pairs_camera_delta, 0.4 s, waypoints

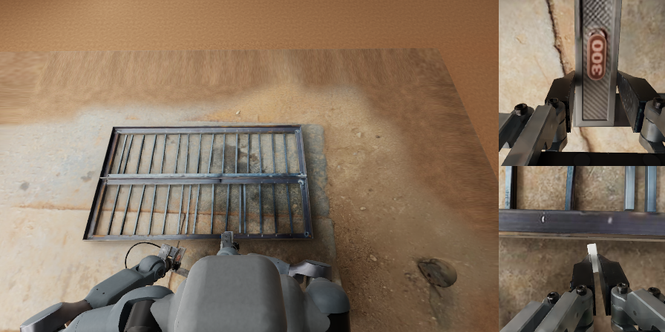R -97 397 1342, -3 8 100, 100 -9 3, 7. L -364 480 1299, 5 28 96, 95 29 -14, 34. Camera 1459, 0 -43 -90

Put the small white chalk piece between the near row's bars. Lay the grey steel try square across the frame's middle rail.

R: position x=-2 y=-11 z=-19 rotation rx=+0.0 ry=-0.3 rz=-0.2 grip=-7 | L: position x=+4 y=-10 z=-22 rotation rx=+0.3 ry=+0.5 rz=+0.2 grip=-34
